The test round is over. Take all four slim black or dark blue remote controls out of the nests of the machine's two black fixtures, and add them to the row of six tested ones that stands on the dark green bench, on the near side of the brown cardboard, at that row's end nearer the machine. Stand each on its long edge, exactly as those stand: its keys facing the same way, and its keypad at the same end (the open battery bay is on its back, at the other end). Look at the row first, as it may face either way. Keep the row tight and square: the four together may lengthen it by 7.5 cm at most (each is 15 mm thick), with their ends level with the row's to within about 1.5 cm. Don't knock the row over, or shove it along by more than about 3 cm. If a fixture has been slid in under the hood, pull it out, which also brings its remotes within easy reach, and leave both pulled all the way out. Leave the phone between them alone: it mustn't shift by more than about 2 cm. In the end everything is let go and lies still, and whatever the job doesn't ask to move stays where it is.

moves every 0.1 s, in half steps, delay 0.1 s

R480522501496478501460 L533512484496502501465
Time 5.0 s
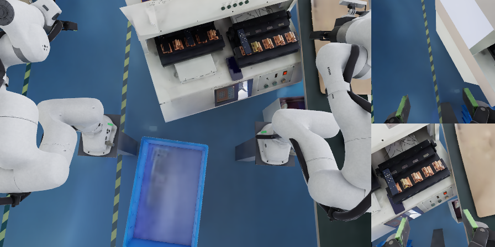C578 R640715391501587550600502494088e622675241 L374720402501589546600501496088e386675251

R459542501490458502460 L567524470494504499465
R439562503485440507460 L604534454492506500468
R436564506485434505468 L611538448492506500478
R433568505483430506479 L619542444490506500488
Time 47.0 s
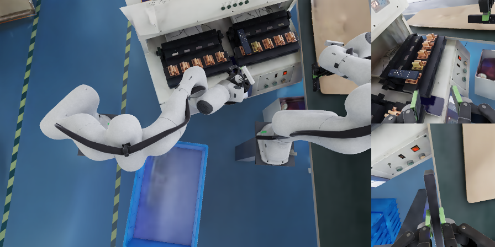C578 R673784376494600500599506490015e634649290 L576764374563544564564517425057e452700277

R612522444498570492490 L501498494481486482500
R612522440499570494490 L500500498497496495500
R610524432497570497490
R607526431498570498490
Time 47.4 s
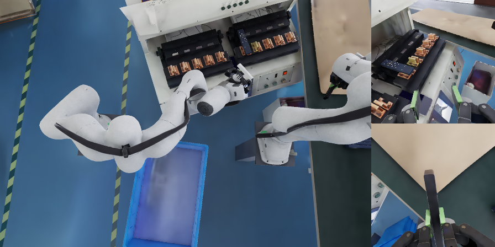C578 R696788363500600500580501440015e634649297 L576764373563544564571500430057e451700276

R606526427498568498490
R606526425500568498490
R604526425500568500490
R605526427500568500490
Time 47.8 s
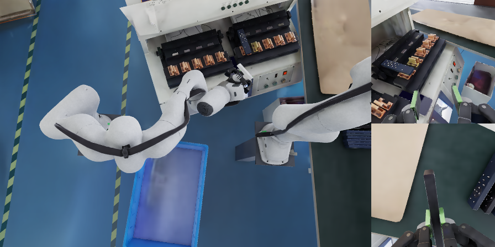C578 R718793347500600500538500408015e640650309 L576764373563544564571500430057e451701276

R591522439500558500490
R575520450500548500490
R538510477500524500490
R513502495
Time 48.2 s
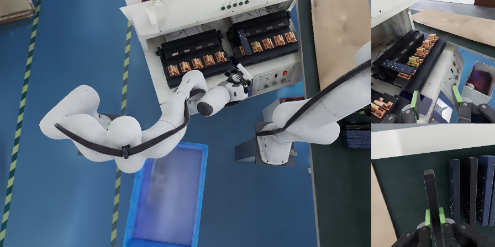C578 R735797334500600499499499400015e647654323 L576764373563544564571500430057e451701276

R496500509
hold
hold
hold
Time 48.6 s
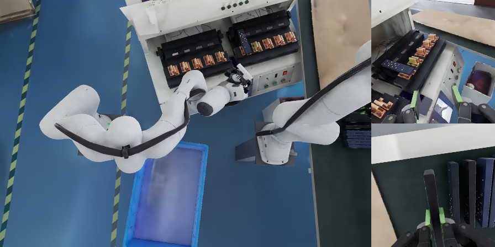C578 R736797334500600499498499400015e648655324 L576764373563544564571500430057e451701276

hold
R501516494
R502530489
R501548487
R503550493502500502490
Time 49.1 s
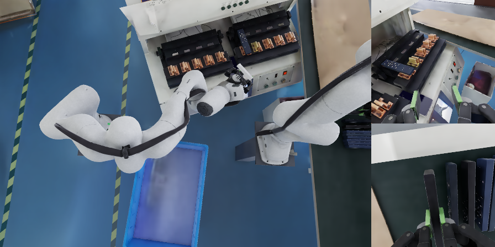C578 R735802332500600499499499400015e650657327 L576764373563544564571500430057e451701276

R504536501
R506520501
R503510503
R500510502
